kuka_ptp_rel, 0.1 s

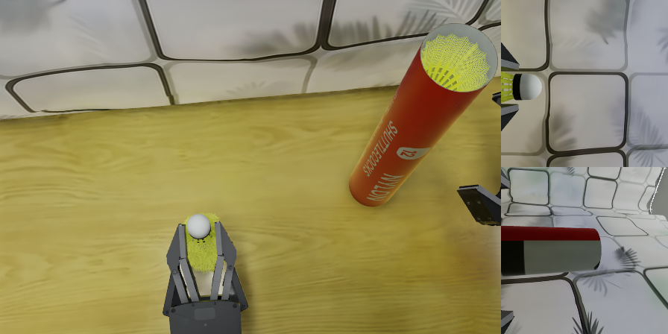R joints 20 -26 -3 -100 -50 -26 65, 345 -225 277, 47 77 43, 85 -52 0, 106. L joints 6 31 -61 -96 -10 -31 69, 297 69 162, 97 -3 24, -3 -100 0, 35. Camera 152 27 844, 31 -4 -95, -11 -99 0

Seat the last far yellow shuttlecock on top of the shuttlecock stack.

R: GRIP(106.0)
L: PTP_REL {A1 0.49, A2 -0.64, A3 0.75, A4 1.07, A5 -0.28, A6 -0.82, A7 -0.42}
L: GRIP(32.1)
